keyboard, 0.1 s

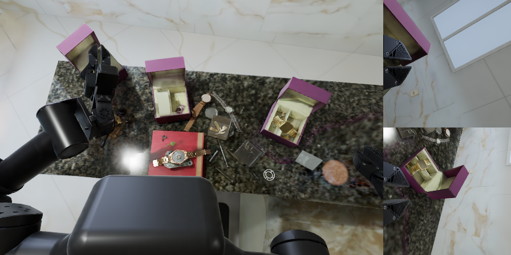R 405 584 111, -25 59 77, 96 2 29, 21. L -285 635 439, -20 16 97, 88 47 10, 10. Camera 761, -1 96 29, 100 1 0

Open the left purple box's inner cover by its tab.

R> x1 L> d2 s2 i1 j1 x2
